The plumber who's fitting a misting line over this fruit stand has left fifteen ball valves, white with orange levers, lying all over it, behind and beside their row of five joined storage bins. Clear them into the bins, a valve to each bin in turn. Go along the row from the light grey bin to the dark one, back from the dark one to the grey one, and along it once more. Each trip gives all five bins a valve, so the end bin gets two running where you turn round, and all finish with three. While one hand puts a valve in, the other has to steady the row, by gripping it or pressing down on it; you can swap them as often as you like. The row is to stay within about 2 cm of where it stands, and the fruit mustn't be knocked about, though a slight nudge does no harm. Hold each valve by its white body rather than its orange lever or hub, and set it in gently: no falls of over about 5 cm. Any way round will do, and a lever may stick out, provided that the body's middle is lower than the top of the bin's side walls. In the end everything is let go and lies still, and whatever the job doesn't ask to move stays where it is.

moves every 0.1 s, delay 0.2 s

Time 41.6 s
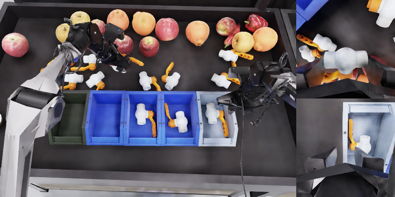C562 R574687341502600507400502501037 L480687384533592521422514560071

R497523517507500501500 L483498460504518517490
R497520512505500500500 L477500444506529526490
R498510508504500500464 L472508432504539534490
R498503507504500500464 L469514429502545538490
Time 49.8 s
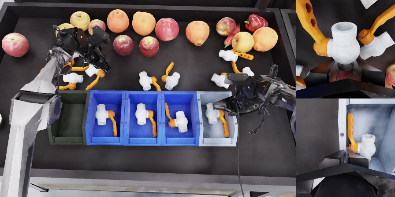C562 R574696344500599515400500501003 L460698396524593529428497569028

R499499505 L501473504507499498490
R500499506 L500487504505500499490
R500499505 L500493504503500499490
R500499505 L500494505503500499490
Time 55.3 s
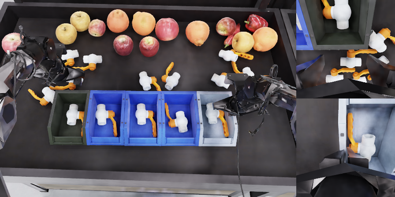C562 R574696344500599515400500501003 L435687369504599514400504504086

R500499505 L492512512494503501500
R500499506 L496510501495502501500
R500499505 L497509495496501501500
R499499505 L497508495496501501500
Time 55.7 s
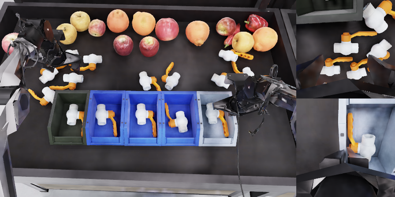C562 R574696344500599515400500501003 L432689379506599511400505507086

R499499505 L497508495496501501500
R500499505 L497508495496501501500
R500499505 L497508494497501501500
R500499505 L496508494497501501500
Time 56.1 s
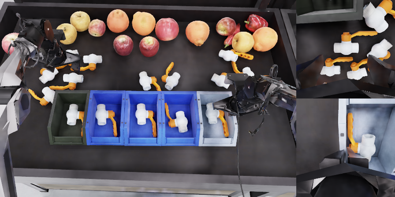C562 R574696344500599515400500501003 L432689379506599511400505507086

R500499505 L497508494496501501500
R500499505 L496507495497500501500
R499499505 L496507495497500501500
R499499505 L496507495497500501500
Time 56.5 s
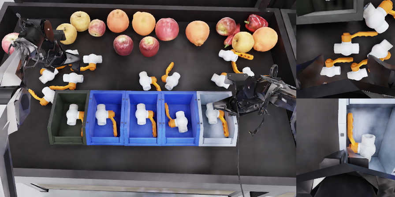C562 R574696344500599515400500501003 L432689379506599511400505507086

R500499505 L496507495497500501500
R500499505 L496507495497500501500
R500499505 L496507495497501501500
R500499505 L497506495497501501500
R500499505 L498506495497500501500
R499499505 L498506495497500501500
R499499505 L498506495497500501500
R499499505 L498506496497501501500
R500499505 L498506496497501501500
R500499505 L498505496
R500499505 L498503497
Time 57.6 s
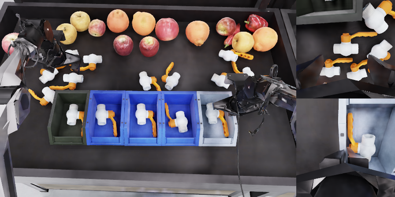C562 R574696344500599515400500501003 L432690378506599510400505507086

R500499505 L498503498
R500499505 L498503498
R500499505 L499511504501500501500
R499499505 L500520509503500500500
R499499505 L501536515
R500499505 L503549520
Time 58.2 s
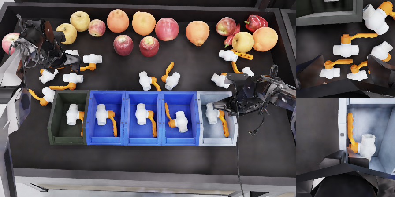C562 R574696344500599515400500501003 L432691379506599511400505507086

R500499505 L503549517501501500500
R500499505 L504540513
R500499505 L504526510
R500499505 L504516509
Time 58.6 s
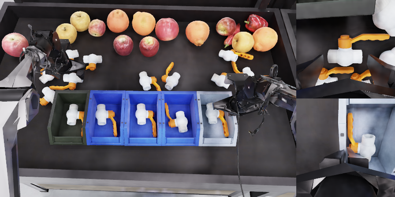C562 R574696344500599515400500501003 L432708382506599510400506507086

R499499505 L504507507502501500469
R499499505 L503502505502501500469
R500499505 L503499504502501500483
R500499505 L503499504502501500485
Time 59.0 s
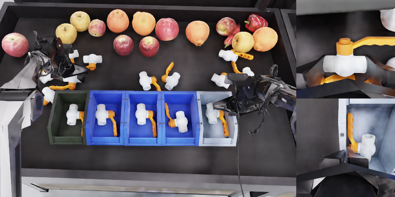C562 R574696344500599515400500501003 L432712384506599511400506506070

R500499505 L502484505503501500485
R500499505 L500469505503501500485
R500499505 L501451500503501501490
R499499505 L502436495
R499499505 L503440494506501500490
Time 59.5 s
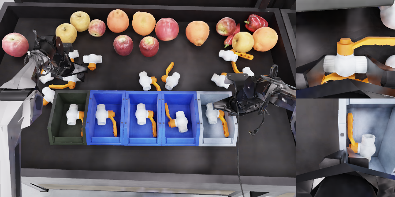C562 R574696344500599515400500501003 L432707385507599512400506507070

R500499505 L504453493509501500490
R500499505 L503475496508501501490
R500499505 L503488501506501501490
R500499505 L504494504504501500490
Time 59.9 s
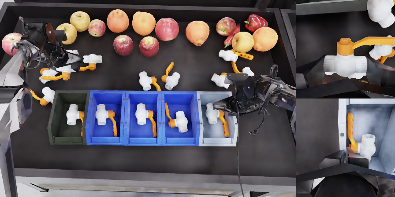C562 R574696344500599515400500501003 L432691382507598518400506507070

R500499505 L503495504
R499499505 L503495504
R499499505 L503495504
R500499505 L502494504
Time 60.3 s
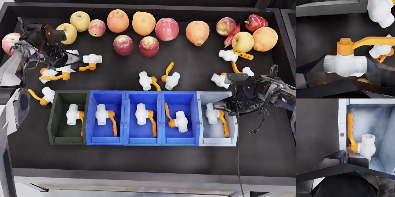C562 R574696344500599515400500501003 L433691382507598519400506507070

R500499505 L502494505
R500499505 L502494505
R500499505 L502494505
R500499505 L502494505
R499499505 L502494505
R499499505 L502494505
R500499505 L502494504
R500499505 L502494504
R500499505 L502494504
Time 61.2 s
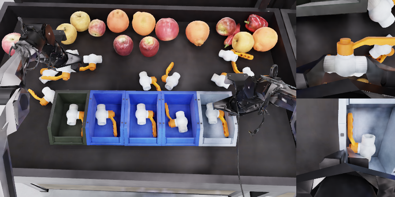C562 R574696344500599515400500501003 L433691382507598519400506507070

R500499505 L502495504
R500499505 L502495504
R499499505 L502494504
R499499505 L502494504
R500499505 L502494504
R500499505 L502495504
R500499505 L502494504
R500499505 L502495503
R500499505 L502495503
R499499505 L502496503
R499499505 L502497503
R500499505 L502497503
R500499505 L502497502
R500499505 L503496494501507504490
R500499505 L505494485502514507490
R500499505 L507494473502529513490
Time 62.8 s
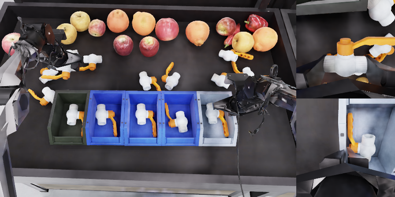C562 R574696344500599515400500501003 L433690382507598520400505508070

R499499505 L508495466503541517490
R499499505 L508498463502551521490
R500499505 L507501463502556523490
R500499505 L507505463500557525490
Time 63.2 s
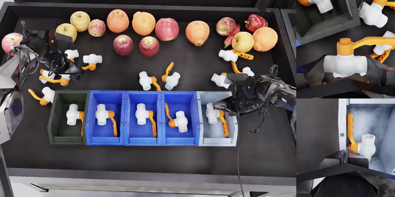C562 R574696344500599515400500501003 L435688370501598520412492546070

R500499505 L506509463499558525490
R500499505 L507513458496558526490
R500499505 L508517453494558526490
R500499505 L508526452495542520490
